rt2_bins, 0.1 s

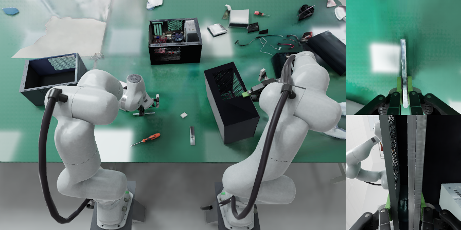R 439 -344 279, -20 96 -18, 3 -18 -98, 44. L 489 206 24, 0 2 -100, -100 -10 0, 10. Camera -156 -6 1169, 48 2 -88, 1 -100 -1

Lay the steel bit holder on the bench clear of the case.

0 128 128 128 128 128 128 243 128 128 128 128 128 128 255
